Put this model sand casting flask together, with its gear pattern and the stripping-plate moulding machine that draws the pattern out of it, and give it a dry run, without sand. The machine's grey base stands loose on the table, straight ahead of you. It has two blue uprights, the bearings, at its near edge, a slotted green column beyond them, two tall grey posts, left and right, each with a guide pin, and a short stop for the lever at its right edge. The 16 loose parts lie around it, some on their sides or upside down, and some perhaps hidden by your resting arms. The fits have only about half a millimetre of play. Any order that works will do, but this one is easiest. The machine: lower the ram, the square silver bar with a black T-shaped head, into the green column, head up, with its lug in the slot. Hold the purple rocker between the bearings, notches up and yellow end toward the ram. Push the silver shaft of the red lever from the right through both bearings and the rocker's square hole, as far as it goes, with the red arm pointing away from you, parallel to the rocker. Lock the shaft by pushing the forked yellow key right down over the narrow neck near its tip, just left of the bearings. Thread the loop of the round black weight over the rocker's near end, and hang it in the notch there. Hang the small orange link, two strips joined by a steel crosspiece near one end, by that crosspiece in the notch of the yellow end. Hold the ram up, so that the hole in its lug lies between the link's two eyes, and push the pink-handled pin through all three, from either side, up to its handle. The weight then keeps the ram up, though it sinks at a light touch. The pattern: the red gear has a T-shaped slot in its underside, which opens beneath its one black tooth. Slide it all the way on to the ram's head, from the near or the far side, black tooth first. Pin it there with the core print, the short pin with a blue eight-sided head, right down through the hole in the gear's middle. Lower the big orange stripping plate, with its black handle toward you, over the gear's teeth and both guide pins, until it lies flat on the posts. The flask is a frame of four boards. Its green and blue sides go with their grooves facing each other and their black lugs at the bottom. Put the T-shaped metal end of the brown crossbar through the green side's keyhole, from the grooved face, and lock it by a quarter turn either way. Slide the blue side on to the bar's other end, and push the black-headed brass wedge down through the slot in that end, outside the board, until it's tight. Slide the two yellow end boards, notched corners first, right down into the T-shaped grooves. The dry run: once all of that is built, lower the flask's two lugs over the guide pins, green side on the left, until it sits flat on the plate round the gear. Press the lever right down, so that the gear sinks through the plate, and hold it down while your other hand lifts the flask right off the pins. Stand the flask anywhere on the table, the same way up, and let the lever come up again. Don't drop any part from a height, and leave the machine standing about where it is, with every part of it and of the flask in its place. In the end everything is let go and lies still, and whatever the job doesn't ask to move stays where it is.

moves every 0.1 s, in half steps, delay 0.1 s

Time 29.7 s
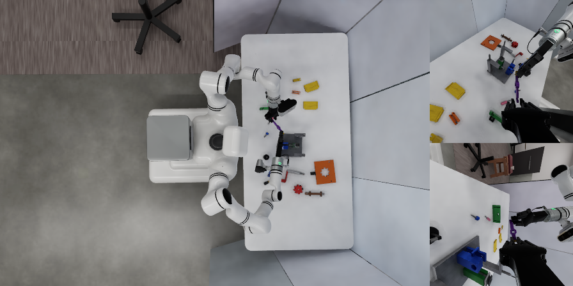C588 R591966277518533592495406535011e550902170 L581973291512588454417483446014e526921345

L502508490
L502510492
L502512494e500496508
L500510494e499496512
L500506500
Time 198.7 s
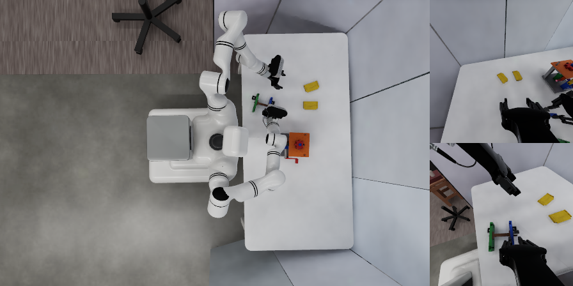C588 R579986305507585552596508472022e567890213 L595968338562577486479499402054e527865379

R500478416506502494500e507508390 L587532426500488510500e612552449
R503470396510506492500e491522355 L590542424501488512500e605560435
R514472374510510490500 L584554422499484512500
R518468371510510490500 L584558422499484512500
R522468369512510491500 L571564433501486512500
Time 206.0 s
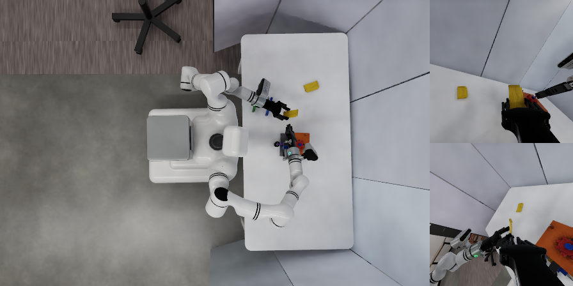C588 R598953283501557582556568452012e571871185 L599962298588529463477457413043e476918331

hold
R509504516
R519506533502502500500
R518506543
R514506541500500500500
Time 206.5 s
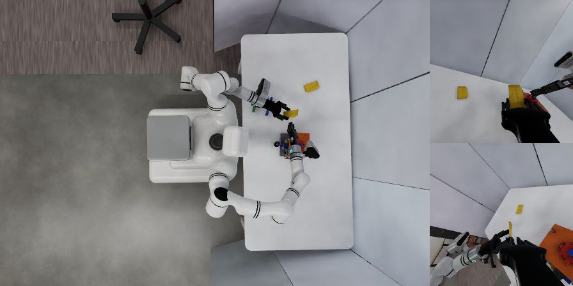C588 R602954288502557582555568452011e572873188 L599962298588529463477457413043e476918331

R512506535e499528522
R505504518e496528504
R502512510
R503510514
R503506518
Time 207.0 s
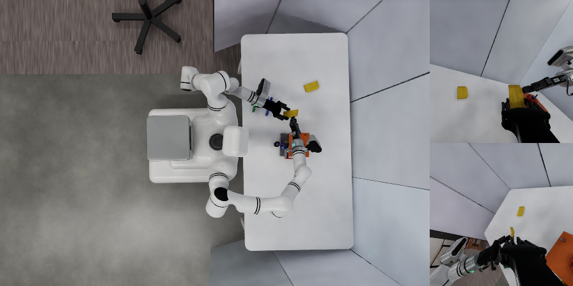C588 R604955294502557582555568451011e572878193 L599962298588529463477457413043e476918331

R501504516502500498500
R499502512e496516500
R500506508
R500510508
R502508510
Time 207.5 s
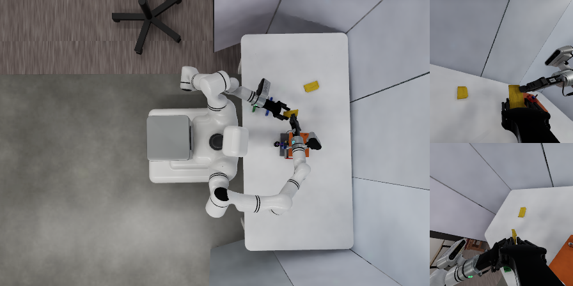C588 R605957297503557582555568451011e572881195 L599962298588529463477457413043e476918331

R500504510
R498502506
Re496508498
hold
R498504498
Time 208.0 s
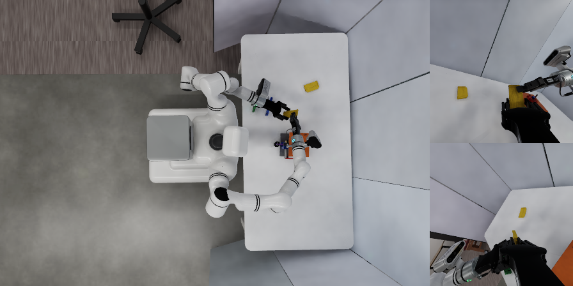C588 R605957298503556583555568452011e571882196 L599962298588529463477457413043e476918331

hold
hold
R500500498498500500489
R500498500500500500489
hold
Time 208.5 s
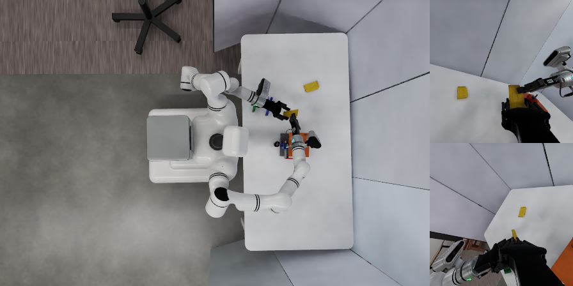C588 R604958298503557582556567452004e571883196 L599962298588528463477457413043e476918331

hold
hold
hold
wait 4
L500502500500500500514
L500502500500500500510
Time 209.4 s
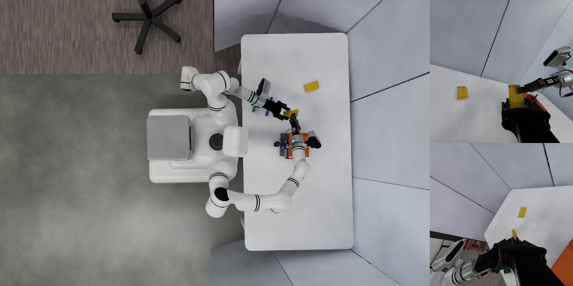C588 R604957298503557582556568452003e571883196 L599962298588528463477457413044e476918331

L500500500500500500506
hold
hold
hold
L488490507
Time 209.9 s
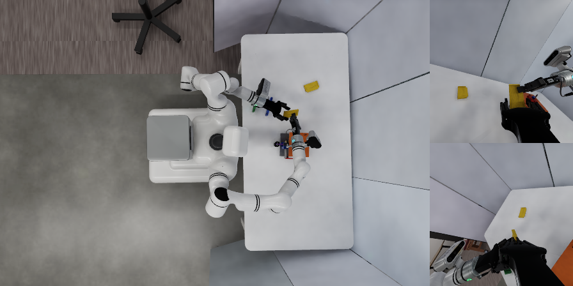C588 R605957298503556583555568452004e571883196 L599962298588529463477457413052e475918332

L477480515
L469476523496500504500
L465474522494500506500
R498500498498496490497 L473480523475502515500
R498500498499492480497 L483486521455504526500
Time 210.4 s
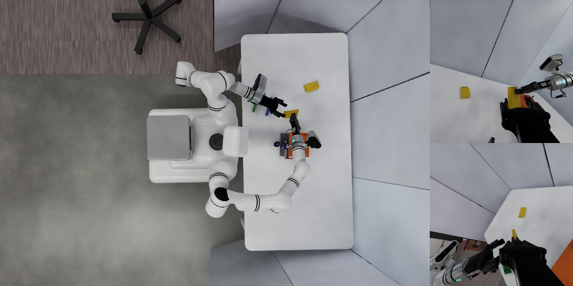C588 R604957298503556582558566453004e571884195 L592956302587529460480447418052e473912340

R510504494498486460497 L495488522448506534500
R522506495499480444497 L499492518446506538500
R526508495497478436497e481538475 L505494520448506540500
R524512495495476434497 L507496518448506544500
R514512495493472432497 L511498517450504546500
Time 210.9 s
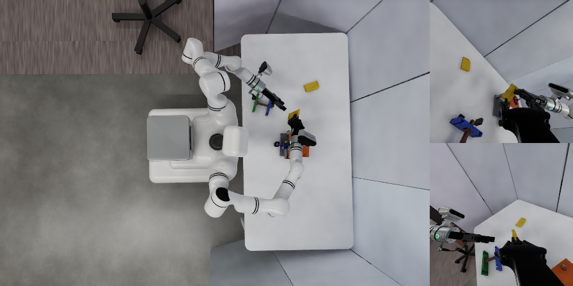C588 R608959297515554583591524467004e567889190 L592954307574533441505410457052e484904362

R514508497495474432497 L513500515452504548500
R502502498497472432497 L514504511454504552500
R490502496497472436497 L518504509456504552500
R472494497501472436497 L516508505460504550500
R456486498503470436497e427572477 L516512501464502548500
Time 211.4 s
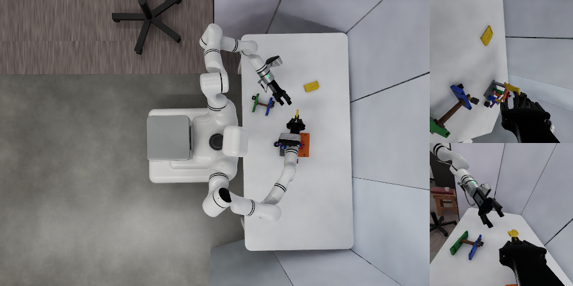C588 R609959296524545586594466492004e559900186 L595955310558535426545411494052e502898373

R446490502505474444497 L512512495476502535500
R448492504504480446497 L510510490485502521500
R464500508504488464497 L504504494492502510500
R486506509503494478497 L500502496
R500504506503498488497
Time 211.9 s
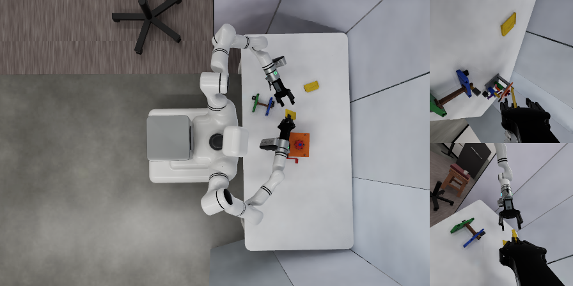C588 R598957297525532591567426508004e543914183 L598958309549534420565424507052e514897373

hold
hold
hold
hold
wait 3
L509506486500500502460
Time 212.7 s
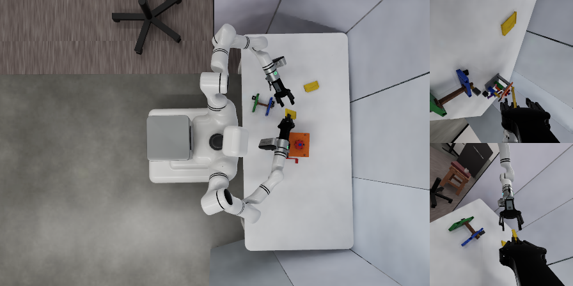C588 R598957298525530592565424507004e541916185 L598958309549534420565424507052e515898373

L517512473500500502460
L520514465502500500472
L517514469502498500490
L515510473
L509506486
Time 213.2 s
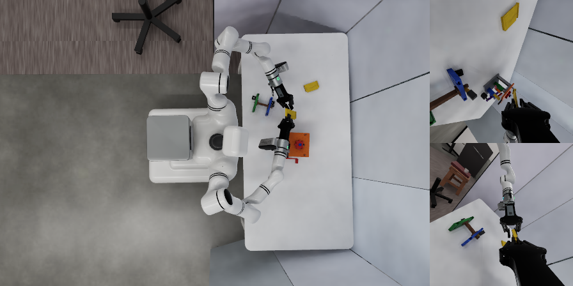C588 R598957298525530592565424507004e541916185 L602961302550535420565424507012e517900371

L507506488
L509508488
L509506486
L506506490
L504506494
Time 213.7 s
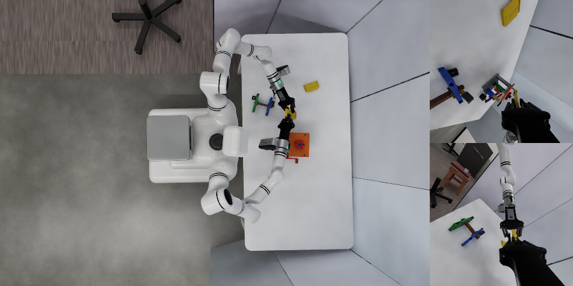C588 R598957298525530592565424507004e541916185 L603962299550535420565424508012e519902370

L504506494
L506506492
L506506490
L504504496
hold
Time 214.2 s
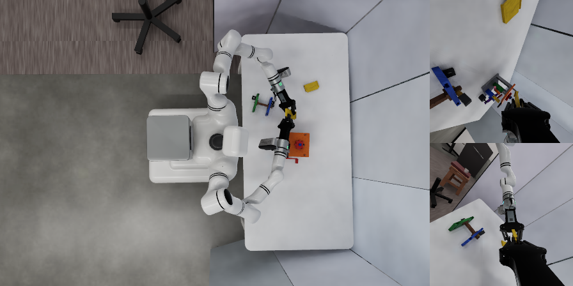C588 R598957298525530592565424507004e541916185 L604963297549535420565424507012e520903369

hold
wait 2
L502502500500500500488
L502502500500500500488
L500500500500500500495
hold
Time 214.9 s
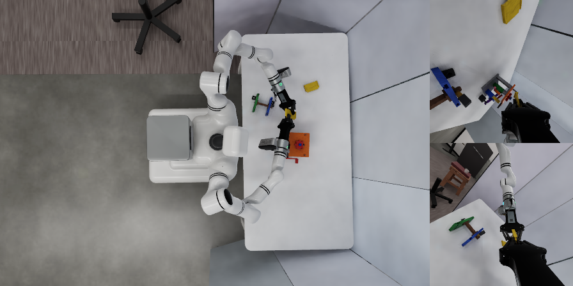C588 R598957298525530592565424507004e541916185 L605963297550535420565425508004e521903369

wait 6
R500498500500500500514
R500498500500500500509
R498500500498500500505
hold
hold
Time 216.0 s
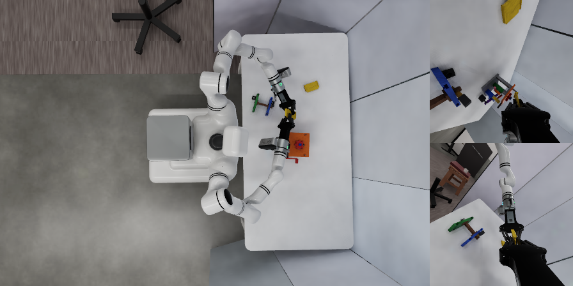C588 R598957298526531592565424507012e541916185 L605963297550535421565425508004e520903369

hold
R495496482 L485498511508502492497
R490490465 L473496525519502485497
R490488450500502504500 L460500544537504470497
R493486442500506506500 L449506556552506460497
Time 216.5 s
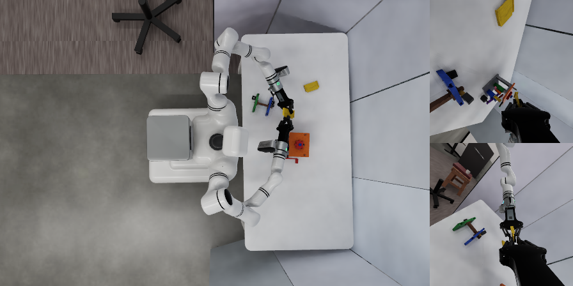C588 R596955294524531592565424508012e540915180 L601962299551537423558419499004e515900371

R494496414501512520500 L449508558558508461497
R491508391503518532500 L454506552560510459497
R498520372502524538500 L460508548564514461497
R498526368502526542500 L460512542564516465497
R502536364502528542500 L464514538566518465497
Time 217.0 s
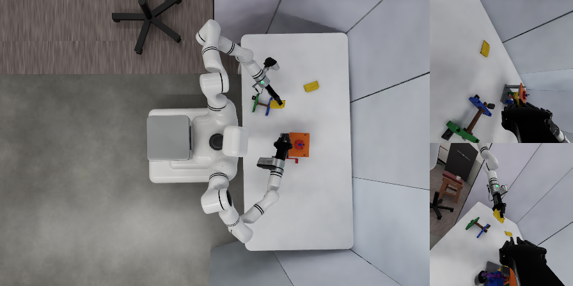C588 R594956266530536588584446493012e530909164 L588964312562555444519420443004e498889377

R502538368504528540500e442486465 L464518536565520469497
R504548370506530544500e449492478 L470520535567522473497
R500554374508530544500 L478522535569524475497
R505558390508532542500 L487526531569528477497e586484512
R510564402510534543500 L489536528567526481497
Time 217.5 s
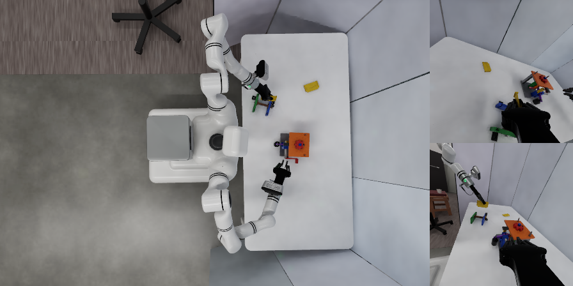C588 R596969234538544581592483466012e520906157 L579971321567567468487468406004e504880380

R510554446509526532500 L493546512555520488497
R511542486507518522500 L500550502542516492497e503570478
R506520508504506510500 L502544496520508495497e473558481
R502508504 L496540500
L500522498
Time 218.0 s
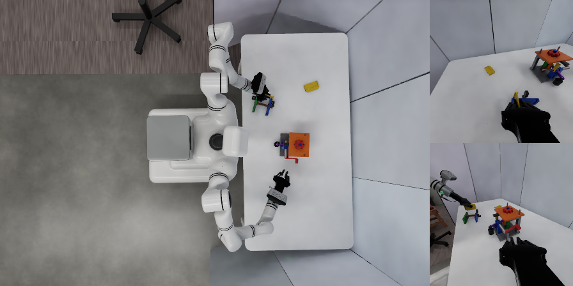C588 R598977226541547578589500453012e521907158 L577983323568571482475500403004e509889378

L504504498
L504498498e490502500
Le490502500
hold
hold
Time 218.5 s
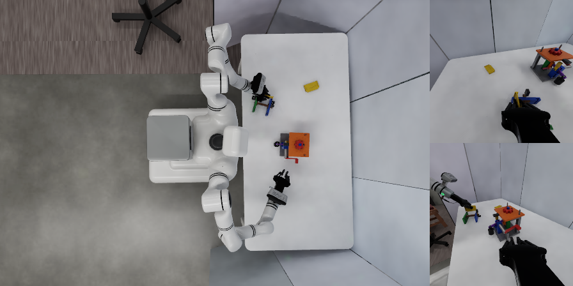C588 R598977226541547578588500453012e521907158 L578983323569571482475499403004e507891377

hold
L500500498500504500497
L500500496
L502500500
Le476504497
L502506498e470510495
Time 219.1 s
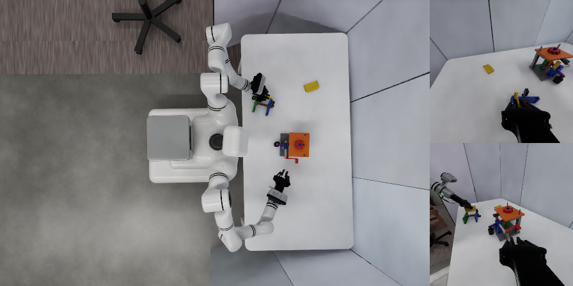C588 R598978227541547578588500453012e521907158 L578984323568571481473500404004e507891377

L494514498
L496514498
L498510498
L498508498
L498508500e478508493
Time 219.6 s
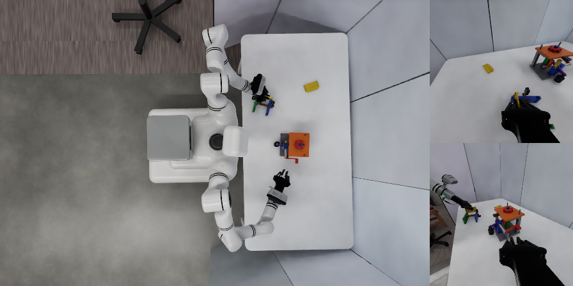C588 R598978227541547578588500453012e521907158 L578986322568571481473500404004e503894375

L500510500e476510493
L496514500
L496514500
L498514500
L500514500
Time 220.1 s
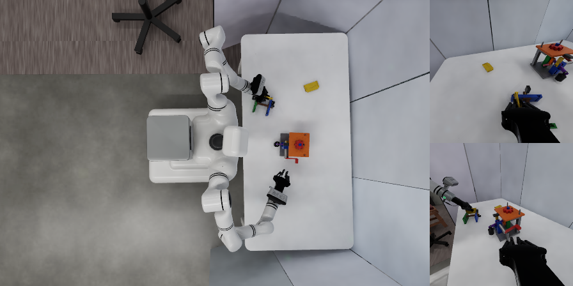C588 R598978227541547578588500453012e521907158 L578989322568571481473500404004e501896374

L500512498
L500512498
L498512498
L498512500
L498512500
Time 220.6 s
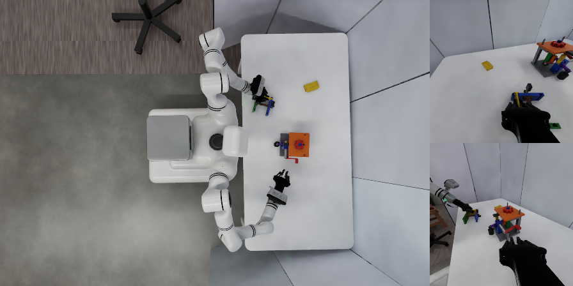C588 R598978227541547578588500453012e521907158 L578992322568571481473500404004e500898372

L498512500
L498514500
L500514500
L500510500
L498506498e486506493
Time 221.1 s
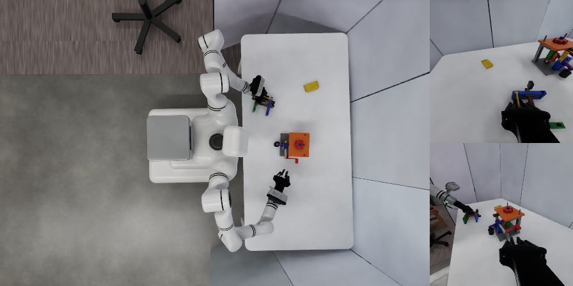C588 R598978227541547578588500453012e521907158 L578995323568571481473500404004e499900371

L498506498e484506493
L496506500
L496504500
L496504500
L496504500
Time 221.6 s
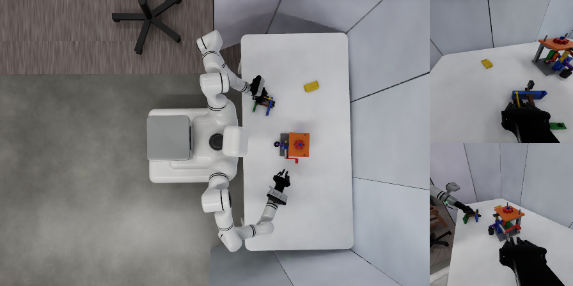C588 R598978227541547578588500453012e521907158 L578996322569570481473500404004e498902370

L496502500
L496502500
L496502500
L496502500
L496502500
L496502500
L498504500
L498506500
L498508500
L500500500
L500500500500500500497
L500500500
hold
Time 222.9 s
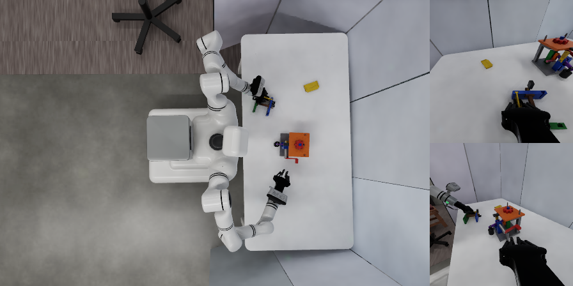C588 R598978227541547578588500453012e521907158 L578996322569570481473500404004e498902370

hold
L500492500
L500484500
L502478502
L504478502
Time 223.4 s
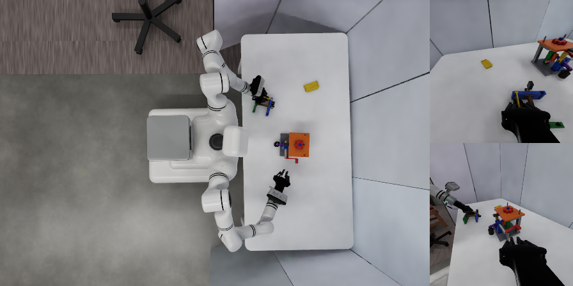C588 R598978227541547578588500453012e521907158 L578994322568570481473499404004e498901371

L506478502
L506478500
L506476502
L504476502
L504476502
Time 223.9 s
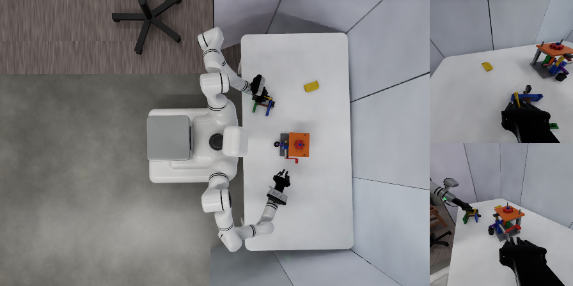C588 R598978227541547578588500453012e521907158 L578989322568570481473499404004e499897373

L504478500
L504478500
L504476502500500496497
L504476502498500492497e474492499
L504476504496500492497
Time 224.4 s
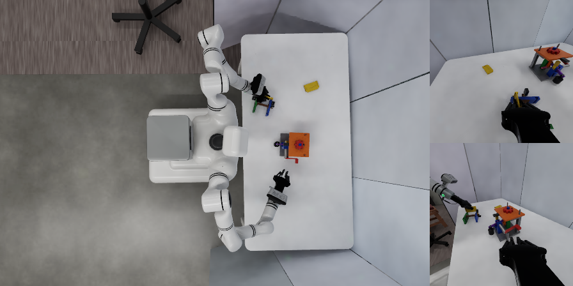C588 R598978227541547578588500453012e521907158 L578984322569569480473500404004e499894375

L502488502496500494497
L504496502
L502504500
L504506498
L504504500
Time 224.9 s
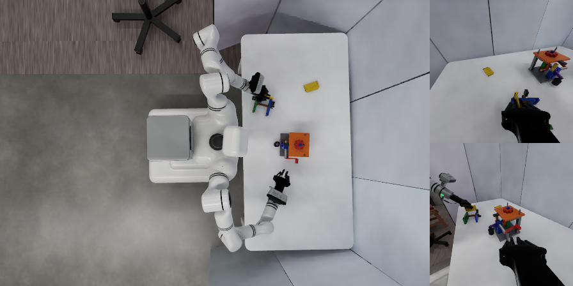C588 R598978227541547578588500453012e521907158 L578983322571567479473499404004e494894374

L504498500
L504496500
L504496500
L504496500
L504496500
L502496500
hold
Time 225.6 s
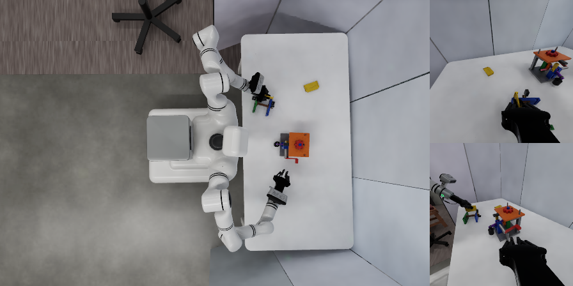C588 R598978227541547578588500453012e521907158 L578984322572567479473499404004e494895373

hold
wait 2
L500500500502500502497
L500502498504498504497
hold
hold
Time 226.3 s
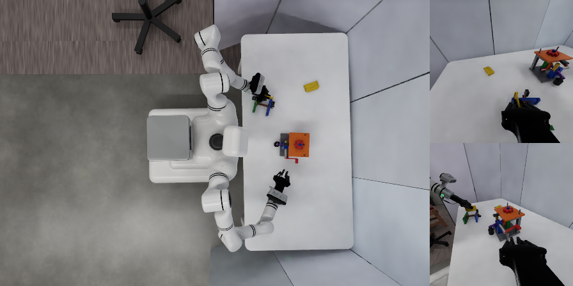C588 R598978227541547578588500453012e521907158 L578983322571568481474500403004e495895374

L498506498
L498508498
L498510498
L498510498
L500512500
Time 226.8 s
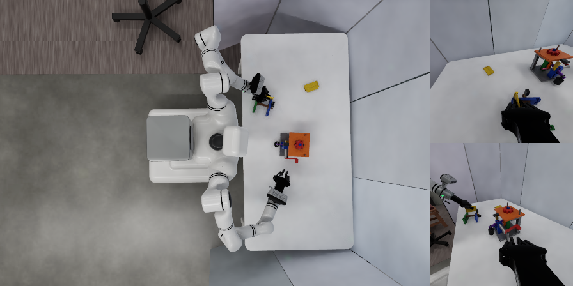C588 R598978227541547578588500453012e521907158 L578985322571568481474500404004e496896373

L500510500
L500510500
L500510500
L500500500500500500497
L500500500
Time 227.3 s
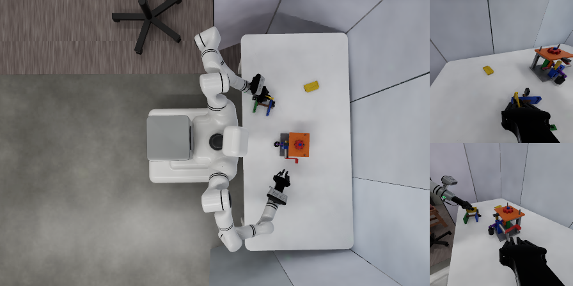C588 R598978227541547578588500453012e521907158 L579986322571567480473500404004e496897372

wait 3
L500494500
L500486500
L498480500
L494478500500500502497
L494488502
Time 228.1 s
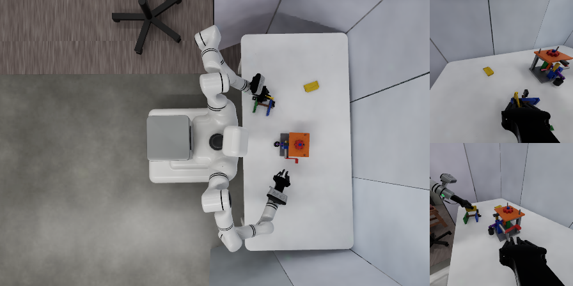C588 R598978227541547578588500453012e521907158 L578983322571568480474499403004e496895374

L498498502
L498506500
L498512500
L498508500
hold
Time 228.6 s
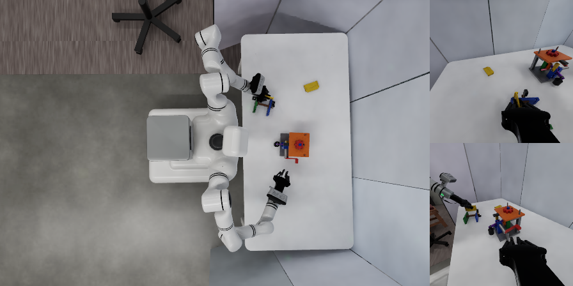C588 R598978227541547578588500453012e521907158 L578983322571568480474500404004e496895374

hold
hold
L500500500498498500497
L502500502498496498497
hold
L502502500
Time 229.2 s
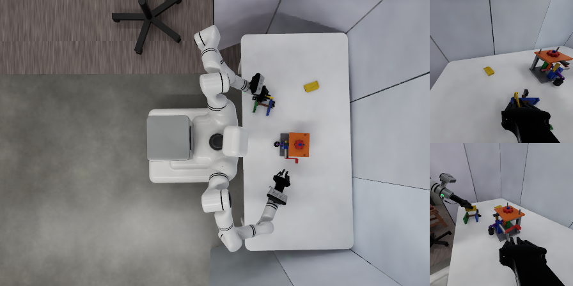C588 R598978227541547578588500453012e521907158 L578983322571567481475499403004e495895373

L502504500
L502508498
L500508498
L500508498
L500504500
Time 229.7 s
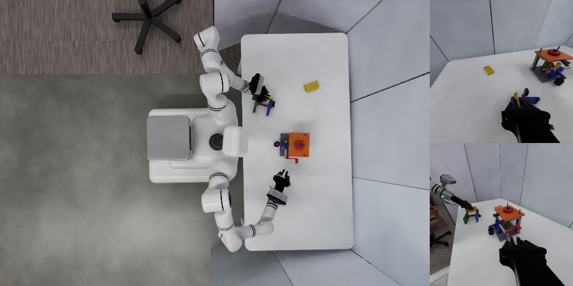C588 R598978227541547578588500453012e521907158 L578985322572567481475499403004e494896372

hold
hold
hold
L502500500
L502502500498502498497
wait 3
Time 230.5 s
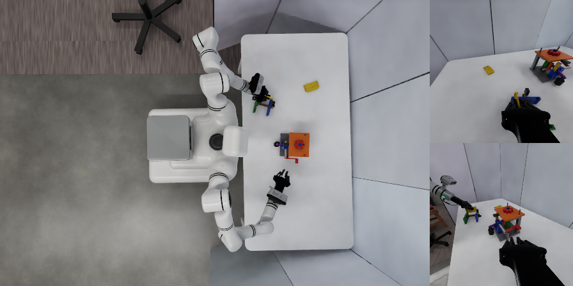C588 R598978227541547578588500453012e521907158 L578986322572566480475498403004e493897372

hold
L500504498
L500506498
hold
hold
hold
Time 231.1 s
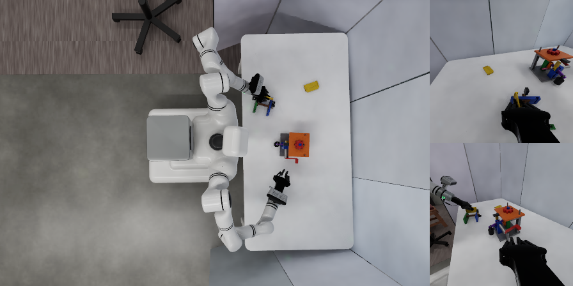C588 R598978227541547578588500453012e521907158 L578986322572566480474499403004e493898372

hold
L500502502500498500497
hold
hold
hold
